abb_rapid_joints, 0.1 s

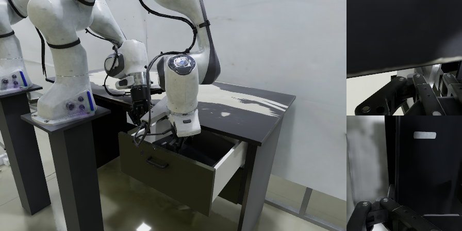R joints -64 34 -13 -135 63 150 -47, 111 -658 244, 30 15 -94, 95 -1 30, 86. L joints -48 65 -34 -89 24 161 94, 113 -490 269, -24 -35 -91, 9 -94 34, 20. Camera -475 -1017 665, 76 52 -39, 57 -82 3
T_ROB_R: MoveAbsJ [-64.5,34.0,-12.6,-135.5,62.9,149.5,-47.2], vmax, fine, tool0;
T_ROB_R: g_MoveTo 86.4;
T_ROB_L: MoveAbsJ [-48.1,65.2,-33.6,-89.5,24.2,161.3,93.7], vmax, fine, tool0;
T_ROB_L: g_MoveTo 20.3;

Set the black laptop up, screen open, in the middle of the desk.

T_ROB_R: MoveAbsJ [-63.2,27.9,-13.3,-138.1,60.5,145.1,-44.6], vmax, fine, tool0;
T_ROB_L: MoveAbsJ [-50.0,64.9,-33.7,-90.6,23.9,162.4,91.6], vmax, fine, tool0;
T_ROB_L: g_MoveTo 0.0;
